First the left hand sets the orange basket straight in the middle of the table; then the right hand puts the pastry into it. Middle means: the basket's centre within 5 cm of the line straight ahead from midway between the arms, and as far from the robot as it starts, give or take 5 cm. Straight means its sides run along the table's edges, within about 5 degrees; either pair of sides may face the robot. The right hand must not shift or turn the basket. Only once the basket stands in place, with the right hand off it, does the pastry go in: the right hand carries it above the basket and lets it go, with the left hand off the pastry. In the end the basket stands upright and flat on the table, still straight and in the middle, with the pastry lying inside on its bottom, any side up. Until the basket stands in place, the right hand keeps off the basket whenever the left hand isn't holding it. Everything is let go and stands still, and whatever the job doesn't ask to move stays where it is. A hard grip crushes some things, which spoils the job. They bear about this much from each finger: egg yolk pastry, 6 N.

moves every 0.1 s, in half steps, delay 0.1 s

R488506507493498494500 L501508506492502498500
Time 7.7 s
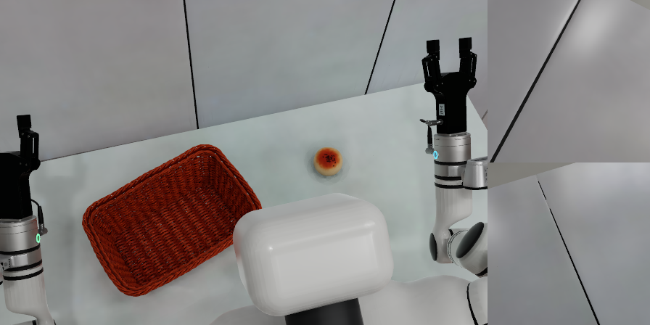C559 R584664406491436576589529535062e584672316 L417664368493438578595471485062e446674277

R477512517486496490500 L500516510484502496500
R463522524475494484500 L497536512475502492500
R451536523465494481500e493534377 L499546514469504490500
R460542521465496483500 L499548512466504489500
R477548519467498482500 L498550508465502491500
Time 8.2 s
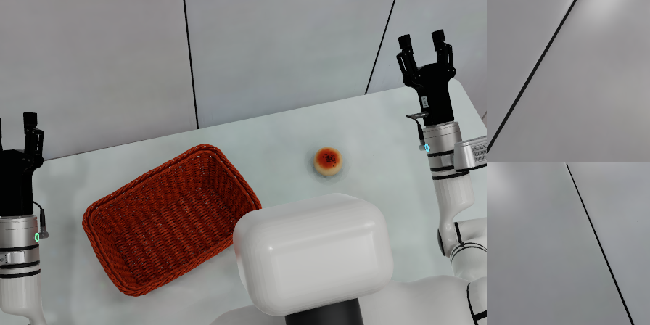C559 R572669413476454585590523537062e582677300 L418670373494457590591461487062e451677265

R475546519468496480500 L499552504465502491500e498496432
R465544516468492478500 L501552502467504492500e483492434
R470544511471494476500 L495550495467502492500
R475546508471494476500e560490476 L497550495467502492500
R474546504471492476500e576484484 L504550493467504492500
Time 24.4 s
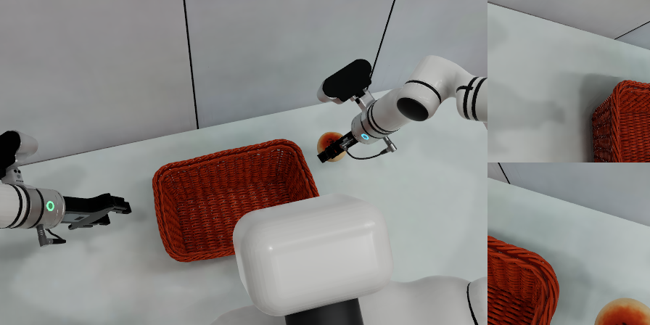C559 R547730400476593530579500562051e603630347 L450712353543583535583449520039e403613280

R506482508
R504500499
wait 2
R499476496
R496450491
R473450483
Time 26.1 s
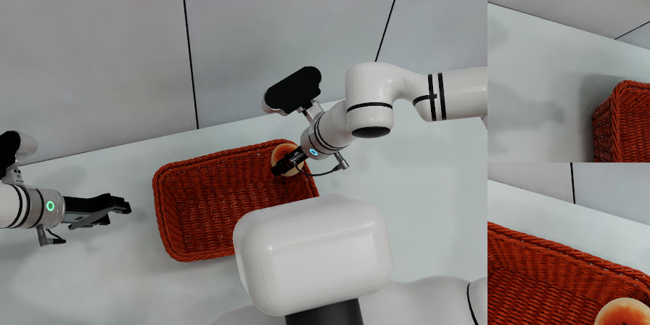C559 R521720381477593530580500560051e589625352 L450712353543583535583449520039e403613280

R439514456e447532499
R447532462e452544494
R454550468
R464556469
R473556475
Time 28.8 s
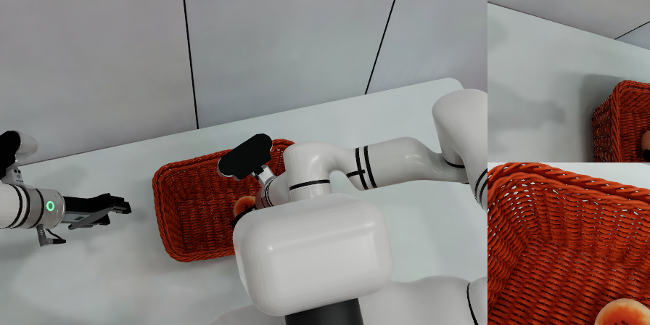C559 R506746370477593530579500561060e573646346 L450712353543583535583449520039e403613280

hold
hold
hold
R503482495
R509466490
R518432486
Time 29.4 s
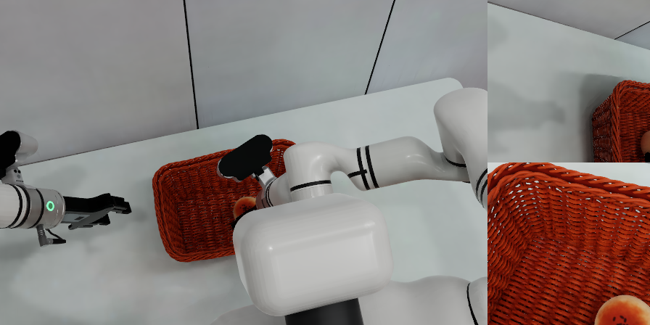C559 R506743368477593529579500562061e575644347 L450712353543583535583449520039e403613280

R526408480
R537400482
R549404485
R560416492
R565426497
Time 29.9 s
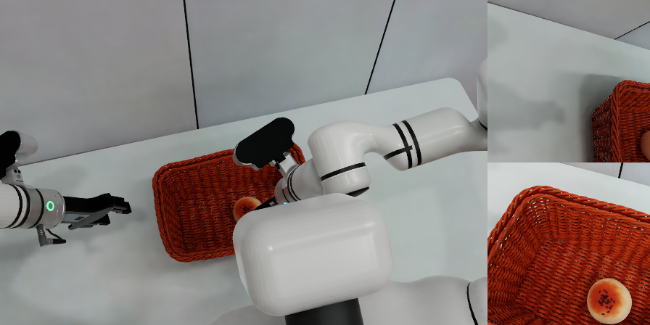C559 R515720361476593529578501562061e585633351 L450712353543583535583449520039e403613280

R567440502e564464499
R563450503e562468493
R541474502
R517492504
hold
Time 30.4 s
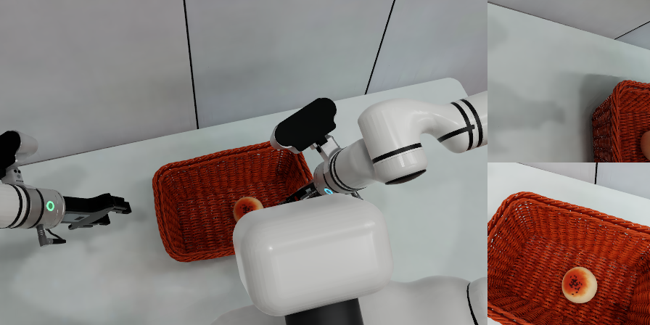C559 R526710361477593530579500561061e595626351 L450712353543583535583449520039e403613280

hold
hold
hold
hold
hold
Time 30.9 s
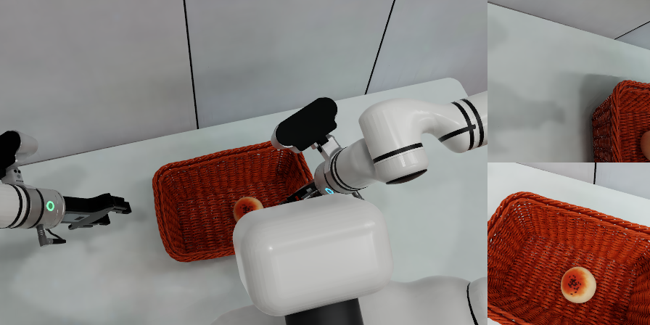C559 R526710361477593530579500561061e595626351 L450712353543583535583449520039e403613280

hold
hold
hold
hold
hold
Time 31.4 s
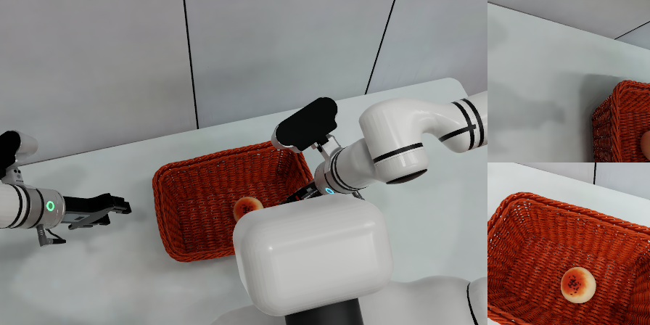C559 R526710361477593530579500561061e595626351 L450712353543583535583449520039e403613280

hold
hold
hold
hold
hold
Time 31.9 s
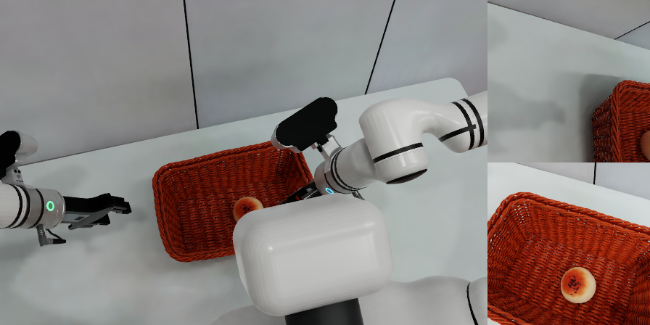C559 R526710361477593530579500561061e595626351 L450712353543583535583449520039e403613280

done
